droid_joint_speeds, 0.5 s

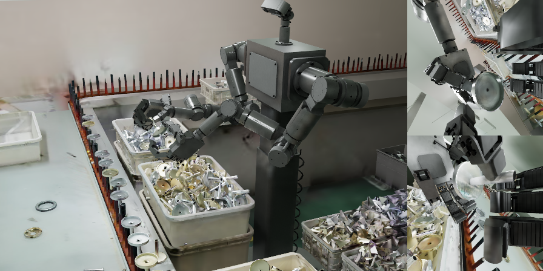R joints -99 114 -116 109 119 4 83, 514 -89 375, 12 92 -37, -98 17 11, 0, tips -61 -88 113, -61 -97 121, -32 -95 99, -6 -90 64. L joints -103 -118 -48 83 -150 69 -151, 486 -50 343, 38 -78 50, 31 -40 -86, 81, tips -59 67 139, -74 156 130, -54 185 130, -11 105 32. Camera 940 1680 986, -32 -88 -34, -94 34 0

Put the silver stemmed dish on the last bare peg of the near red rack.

[0.00, 0.00, 0.00, 0.00, 0.00, 0.00, 0.00, 1.00, 0.000, -0.001, -0.002, 0.000, 0.000, 0.000, 0.000, -0.002, 0.003, 0.000, 0.000, 0.000, 0.03, -0.09, -0.07, -0.04, 0.07, -0.04, 0.07, 0.64, 0.005, 0.029, -0.020, 0.013, -0.026, -0.005, 0.029, -0.061, -0.004, 0.000, 0.000, 0.000]
